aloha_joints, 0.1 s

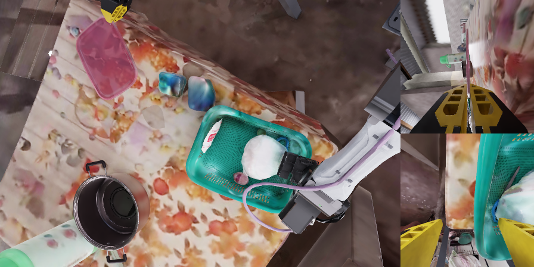R joints 175 117 81 -46 9 -18, -401 -170 -175, -12 17 -98, -21 96 19, 94. L joints 121 127 40 79 -63 84, -332 494 -127, -100 -7 -7, 7 -1 -100, 2. Camera -211 -134 696, -28 27 -92, 47 -80 -38
[2.116, 2.210, 0.694, 1.373, -1.096, 1.462, 0.02, 3.060, 2.042, 1.406, -0.797, 0.162, -0.317, 0.99]

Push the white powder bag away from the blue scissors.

[2.116, 2.210, 0.694, 1.373, -1.096, 1.462, 0.00, 2.993, 2.114, 1.470, -0.749, 0.209, -0.387, 1.00]
